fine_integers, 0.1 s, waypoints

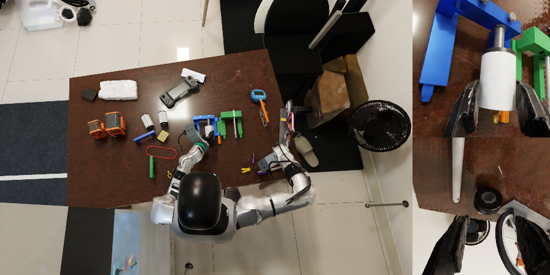R 250 -343 58, 16 -33 -93, 90 44 0, 50. L 356 -8 44, 76 -34 -55, 6 -81 58, 40. Camera 1 -12 1078, 31 2 -95, 1 -100 -1
25048,-34282,5827,14880,23862,-2834,5009,35641,-840,4373,23440,4164,10525,3971

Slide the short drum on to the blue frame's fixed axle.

25094,-34187,5832,14915,23821,-2871,4946,37518,-534,4318,22306,4640,10057,3556
